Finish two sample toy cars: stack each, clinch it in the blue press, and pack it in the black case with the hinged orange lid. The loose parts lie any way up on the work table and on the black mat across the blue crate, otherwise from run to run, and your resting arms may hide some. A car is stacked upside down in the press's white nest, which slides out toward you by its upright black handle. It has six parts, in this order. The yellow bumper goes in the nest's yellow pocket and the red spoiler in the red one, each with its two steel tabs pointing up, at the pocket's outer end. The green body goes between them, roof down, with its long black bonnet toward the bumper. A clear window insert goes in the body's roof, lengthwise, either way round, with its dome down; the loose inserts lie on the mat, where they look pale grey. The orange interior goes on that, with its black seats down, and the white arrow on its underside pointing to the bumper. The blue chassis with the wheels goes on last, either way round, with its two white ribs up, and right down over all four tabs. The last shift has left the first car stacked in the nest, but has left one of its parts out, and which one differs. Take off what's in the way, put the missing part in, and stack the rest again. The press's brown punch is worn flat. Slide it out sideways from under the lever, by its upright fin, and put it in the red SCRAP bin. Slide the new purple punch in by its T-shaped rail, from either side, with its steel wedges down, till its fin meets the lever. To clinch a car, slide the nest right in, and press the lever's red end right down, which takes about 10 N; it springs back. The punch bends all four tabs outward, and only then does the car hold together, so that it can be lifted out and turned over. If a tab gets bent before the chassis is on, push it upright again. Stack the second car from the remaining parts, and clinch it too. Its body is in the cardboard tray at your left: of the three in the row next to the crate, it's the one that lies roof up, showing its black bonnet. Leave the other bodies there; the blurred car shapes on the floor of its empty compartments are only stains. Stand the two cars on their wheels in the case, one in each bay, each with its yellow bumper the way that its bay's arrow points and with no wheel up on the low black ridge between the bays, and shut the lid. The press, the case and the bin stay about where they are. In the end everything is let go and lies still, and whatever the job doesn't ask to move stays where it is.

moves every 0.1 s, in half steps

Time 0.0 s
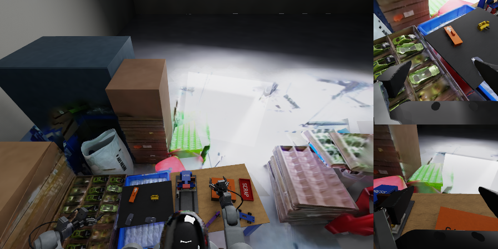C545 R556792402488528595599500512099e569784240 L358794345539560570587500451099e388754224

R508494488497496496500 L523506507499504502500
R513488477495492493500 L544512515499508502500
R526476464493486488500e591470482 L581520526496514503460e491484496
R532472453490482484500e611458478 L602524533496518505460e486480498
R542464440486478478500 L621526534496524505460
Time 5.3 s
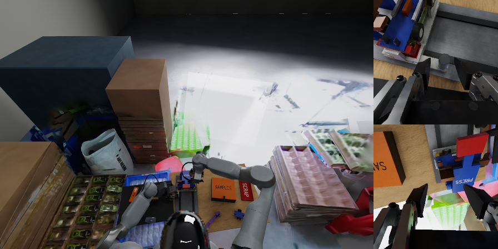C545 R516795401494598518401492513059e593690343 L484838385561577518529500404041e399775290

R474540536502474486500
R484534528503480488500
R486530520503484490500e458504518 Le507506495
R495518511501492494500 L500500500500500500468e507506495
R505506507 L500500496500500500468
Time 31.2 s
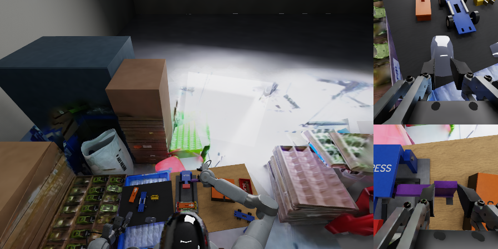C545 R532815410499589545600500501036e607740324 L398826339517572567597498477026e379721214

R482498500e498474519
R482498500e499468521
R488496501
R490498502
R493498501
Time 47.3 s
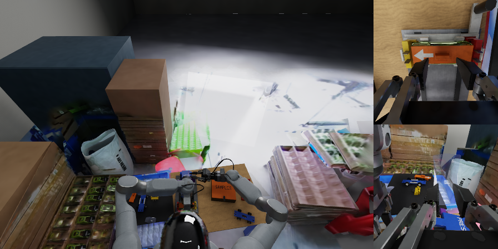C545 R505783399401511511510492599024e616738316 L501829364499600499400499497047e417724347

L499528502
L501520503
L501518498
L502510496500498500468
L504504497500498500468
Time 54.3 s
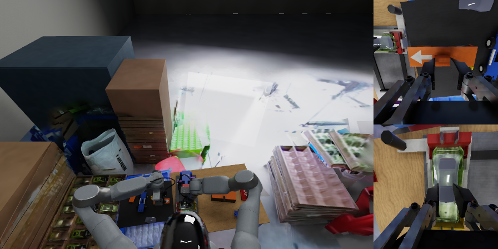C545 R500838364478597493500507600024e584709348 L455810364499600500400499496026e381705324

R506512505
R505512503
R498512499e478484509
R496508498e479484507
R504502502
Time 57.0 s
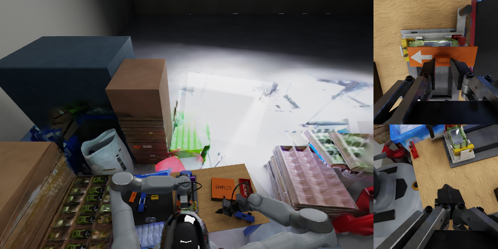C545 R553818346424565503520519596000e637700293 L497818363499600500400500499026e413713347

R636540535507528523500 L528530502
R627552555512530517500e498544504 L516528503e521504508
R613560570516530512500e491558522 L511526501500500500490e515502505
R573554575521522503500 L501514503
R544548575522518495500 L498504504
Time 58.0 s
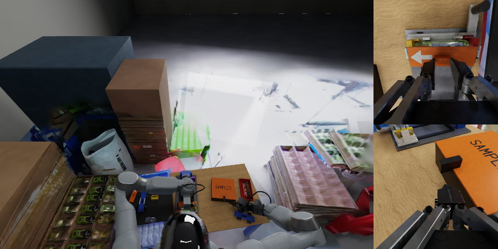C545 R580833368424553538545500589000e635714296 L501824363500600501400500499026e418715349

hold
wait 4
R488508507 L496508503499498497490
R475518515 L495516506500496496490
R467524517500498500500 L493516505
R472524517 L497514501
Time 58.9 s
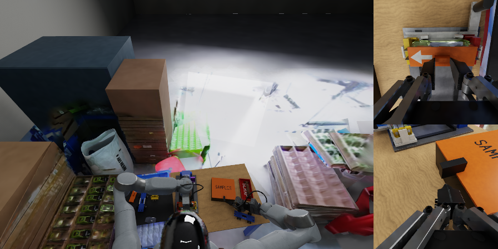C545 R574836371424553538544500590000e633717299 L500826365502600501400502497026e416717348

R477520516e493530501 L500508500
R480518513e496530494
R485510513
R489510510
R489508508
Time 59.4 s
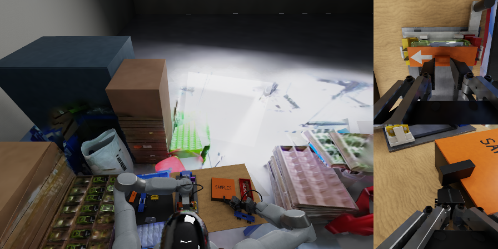C545 R569839373424553538544500590000e632721300 L500827365502600501400502497026e416717348

R493508505
R497506505e500514491
R501502503e501512489
R504498502
R504500502
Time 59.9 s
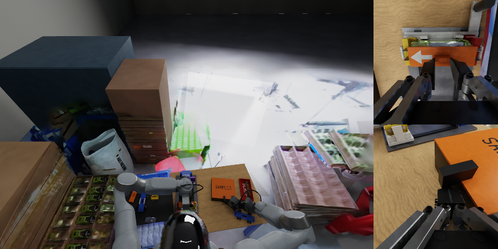C545 R568840374424553538544500590000e632722299 L500827364502600501400502497026e416717348

hold
hold
R503480499 L500504500501500498490
R504460497 L500508500
R500426504 L497512496
R495404511 L498512499
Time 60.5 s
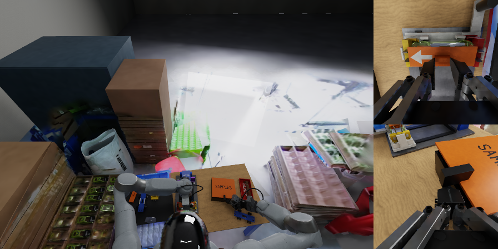C545 R570831373425555537544500590000e635717294 L500829364503600501400503498026e416718348

R493390528e523466449 L497512501
R492390536e515474454 L500514500
R493392552505498504500 L501514498
R494398559 L500514500
R498406572 L499508502
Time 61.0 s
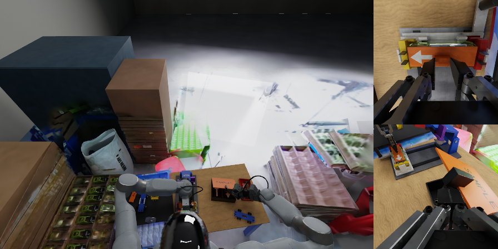C545 R570807383424554536544501590000e638710287 L500832364502600501400502497026e417720348

R502412579 Le495512496
R506426589 Le494510495
R508434595
R510450598e481518553
R511460601e476522559
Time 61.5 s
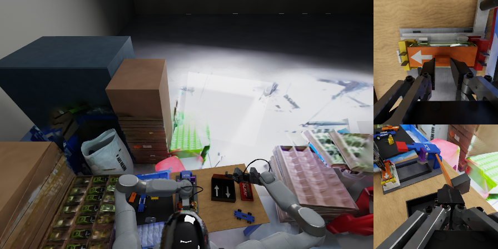C545 R572792404423553536543501590000e635711297 L501832364502600501400502497026e417721348

R511474588
R513484575
R512492559
R512494548
R509498536
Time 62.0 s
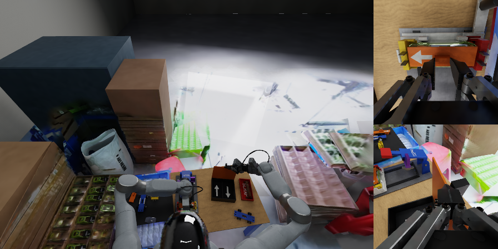C545 R573790419423553536543500590000e629714309 L500832364502600501400502497026e417721347

R508498530
R505498522
R504498520
R503498512
R502498505
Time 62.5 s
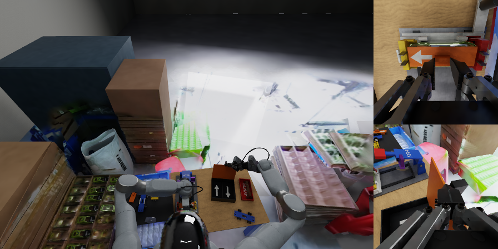C545 R574790424424553537544500590000e626715313 L500832364502600501400502497026e417721347

hold
hold
hold
L500500500500500500514
L500500500500500500511
L500500500500500500508
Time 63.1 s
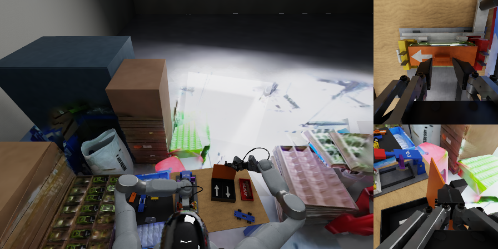C545 R574789424424553537544500590000e627715312 L500832364502600501400502497035e416721347

hold
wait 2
R502496481 L498474499
R505494462 L498448499
R507480439497500496500 L497428501502488492500
R503468424496500494500 L490424497502476487500
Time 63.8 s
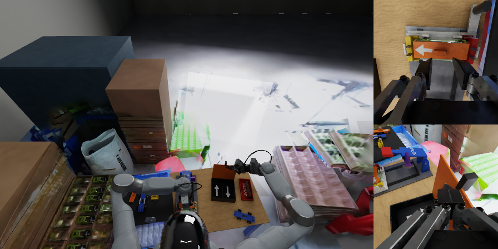C545 R576787415425554537544500590000e632712304 L499822364505600501401505490036e411717345

R497450414495498491540 L474442494501464485526
R492444407493498488540 L470456492501458480526
R488440405494498486540 L459470489499454479517
R487444403494498486537 L459474484499454479500e410522428
R484472404494498484524 L455480483499454479500e414528421
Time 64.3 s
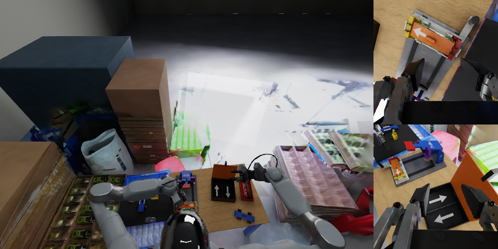C545 R577775392433566533545500589057e640704282 L488812364521598507416521450061e389717331

R484496404494498484513 L458484482500454478500
R482548440491498482500 L455488483500454478500
R485586481490498480500 L454490485499454479500
R486606506486498478500 L451494485499454479500
R492606521487498476500 L453494486499454479500
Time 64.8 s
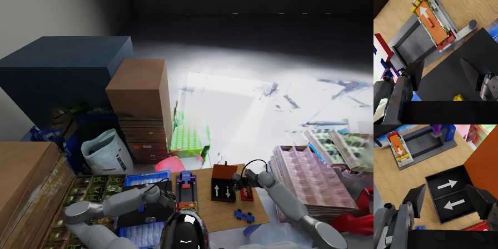C545 R574791384446580527544500590065e639705282 L475809362534592520451535420061e371719308

R500598533487500472500e481534580 L450498485499454479500
R504592533485502471500e476538582 L452496488499454479500e462502404
R497562530488500479500 L449500486499454479500e469498407
R502544523490500480500 L452500490499454479500
R506530514493502483500 L448504488499452479500
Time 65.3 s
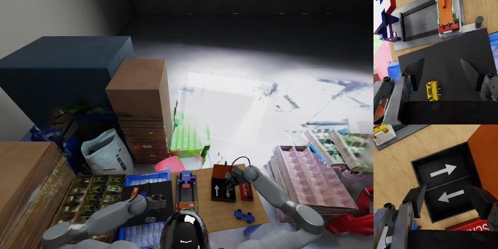C545 R574809391465592517544500590065e634710300 L461809361539585536498540408061e362717284

R502520510494500488500 L448504493499452479500
R505510504497500492500 L447508490498454481500
R504504502 L448506493500454482500
L450508489499454479500
L450510489497454479500
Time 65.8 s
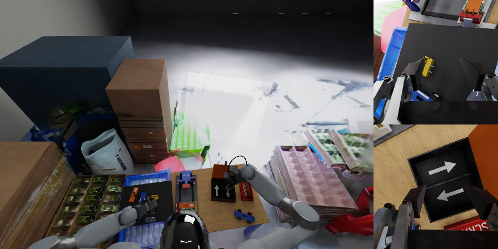C545 R574811392469594515543500590065e632710303 L446810360535578553546535418061e360710270

Re500484504 L446514492496452480500
Re500482504 L448514493498452481500
L450516494499454479500
L450516494499454479500
L444518497498452481500
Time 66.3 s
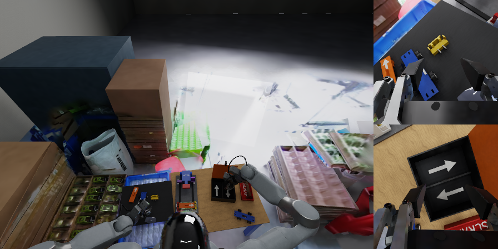C545 R574811392469594515544500590065e632708304 L432813360523572565582521448061e360706265

L445520498498454481500
L447522503498454481500
L446526505498452481500
Re498484504 L461524508499460484500
Re499482506 L470524508498466486500
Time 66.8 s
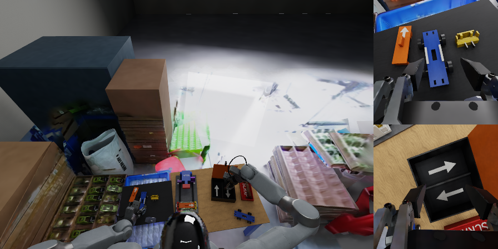C545 R574811392469594515544500590065e632707304 L419818362506570571599505486061e360707267

L478520509499472488500
L482518509500478491500
L493512505498488495500
L500506500
hold
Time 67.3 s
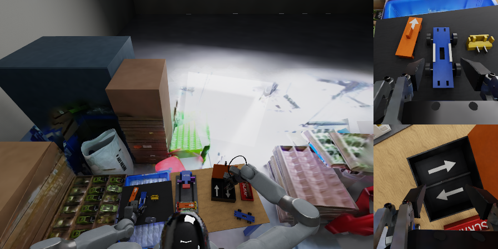C545 R574811392469594515544500590065e632706305 L415821363501571571600500499061e360711270

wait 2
L503516517
L504530533499498502500
L498532537
L497530534
L496526527
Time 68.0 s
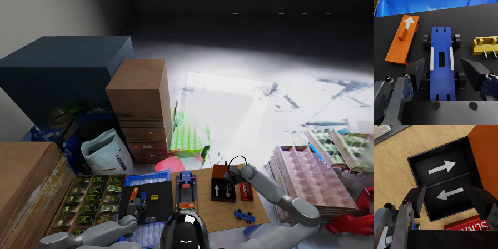C545 R574811392469594515544500590065e632706305 L416828370499571570600501500061e361717276

L498520523
L497514516
L498512514
L498506508498500499469
L500502504498500499469
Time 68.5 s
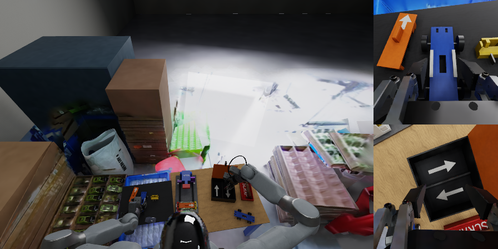C545 R574811392469594515544500590065e632706305 L416831373500572570600500500046e362720279

L500498504500500500479
L499498502502500501490
L499498502502500501490
L500500500500500500490
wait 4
L501486498
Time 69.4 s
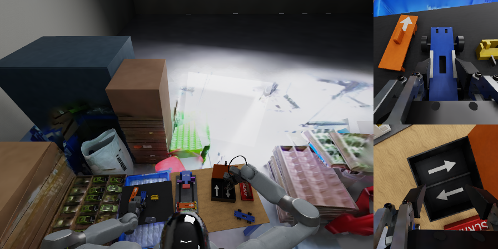C545 R574811392469594515544500590065e632706305 L416831373499572570600501500040e362719278

L500470500
L510444503501508498490
L521430503503516499490
L555430500503532499490
L589436496501546498490
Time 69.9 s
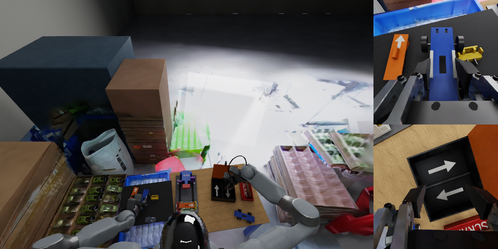C545 R574811392469594515544500590065e632706305 L424818372512572568598500482040e360713273

L601450493501550498490
L603464494503548499490
L606478491503548499490
L612484494503550499490
L607492494501550498490
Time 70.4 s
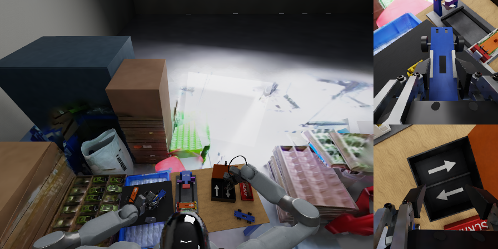C545 R574811392469594515544500590065e632706305 L453811369543571555579499439040e361715277

L604496497501548498490e511550541
L601504498502546501490e517558548
L604512492500546500490
L604516492500548500490
L600518500503548499490
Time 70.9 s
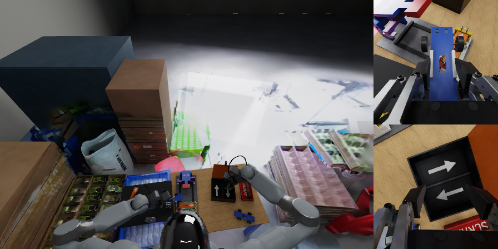C545 R574811392469594515544500590065e632706305 L482813366564571530543499410040e367728292

L595528497500548500490
L590534497500546500490e555558580
L572534502503538499490e552552563
L556536503501530498490
L534536503499522502490
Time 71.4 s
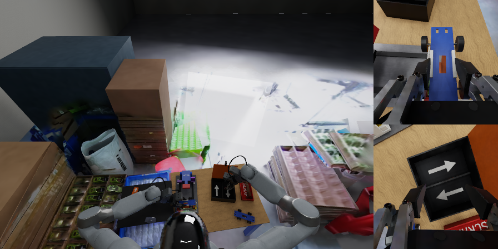C545 R574811392469594515544500590065e632706305 L502821364571570505508499400040e379740309

L524530505500516500490
L508516506500508500490
L500508504
L498500504
hold
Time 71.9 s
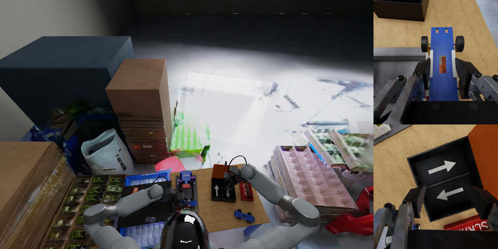C545 R574811392469594515544500590065e632706305 L504824364571570501502499400040e382741313

hold
L498506495
L494510490502500501490
L494512486
L496508489501500503490
L499508493
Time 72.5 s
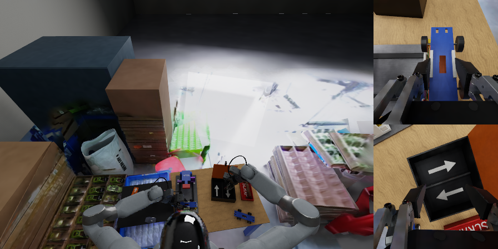C545 R574811392469594515544500590065e632706305 L503826363570571502502500400040e381741312

L498510495
L498510495
L499512497
L500514500
L501510498
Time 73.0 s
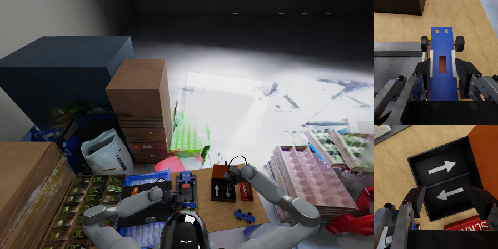C545 R574811392469594515544500590065e632706305 L503828362570571502502500400040e382742312

L501504498
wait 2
L503504499
L504508500498500499490
L503512499
L501514498
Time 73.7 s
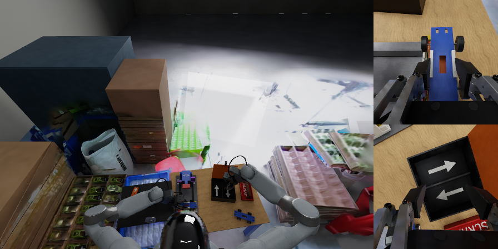C545 R574811392469594515544500590065e632706305 L503829363570571502502500400040e382743312

L499516497
L498518495
L496522494
L495526493
L490526493
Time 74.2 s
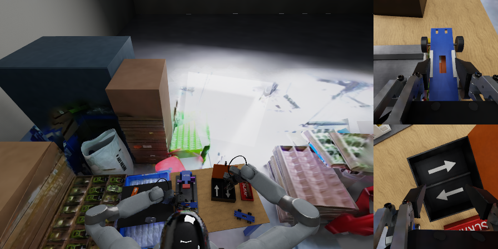C545 R574811392469594515544500590065e632706305 L505830363572570502502501400040e383743313

L488526492
L488526492
L487526489
L487526489
L487526489
L487526489
L487526489
L487512489
L487500489
L487492489
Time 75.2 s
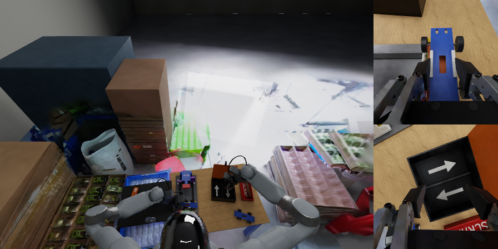C545 R574811392469594515544500590065e632706305 L504829362571571502502500400040e383743313

L491484496
L498480499
L502478501
L499482502
L499486502
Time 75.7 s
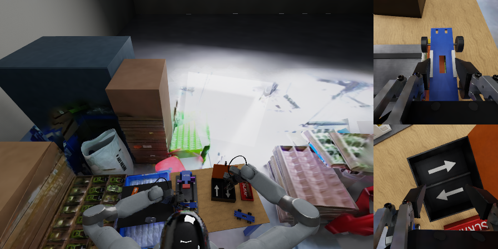C545 R574811392469594515544500590065e632706305 L503826362570571501502499400040e381741312

L499490502
L499494502
hold
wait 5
L499500506501500498490
L499500511502498496490
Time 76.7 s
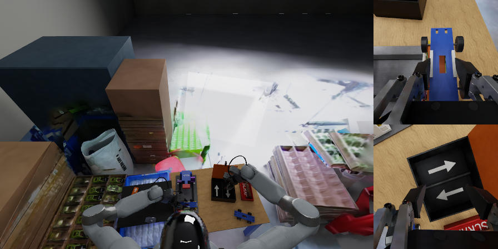C545 R574811392469594515544500590065e632706305 L503825363571571502502500400040e381741312

L497500512
L498502508501498498490
L500502509500498496490
L499502506
L497504501
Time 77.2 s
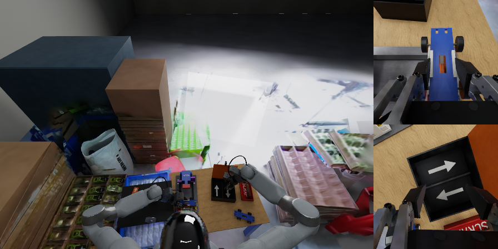C545 R574811392469594515544500590065e632706305 L503824365572569503504500400040e381741312

hold
hold
hold
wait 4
L500508500
L500514500500502500490
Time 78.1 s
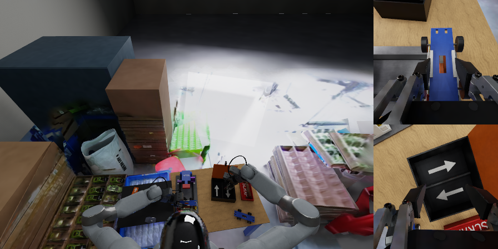C545 R574811392469594515544500590065e632706305 L503825365573569503504500400040e381742311

L500514500
L501512498
L501514498
L502510496
L502510496
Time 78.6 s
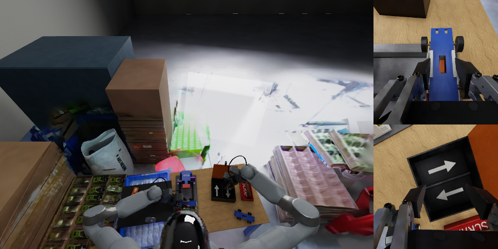C545 R574811392469594515544500590065e632706305 L502828365573569503503500400040e382742312

L503510499
L503508499
hold
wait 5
L500504500
L501508498
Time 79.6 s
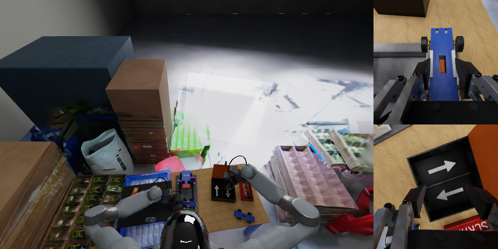C545 R574811392469594515544500590065e632706305 L503829365573569503503500400040e382743312

L501512498
L500512500
L500512500
L500512500
L499512502
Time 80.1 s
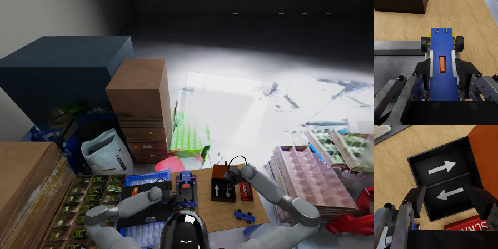C545 R574811392469594515544500590065e632706305 L503832365573569502503500400040e383744312

L500512500
L500508500
hold
hold
hold
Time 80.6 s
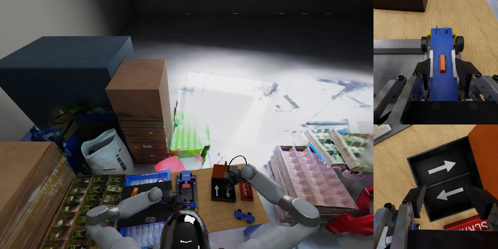C545 R574811392469594515544500590065e632706305 L503833365573569502503500400040e383745312

L500500500499500502514
L500500500499500502511
L500498500500500500508
hold
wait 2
R479496501509502504500 L487482500
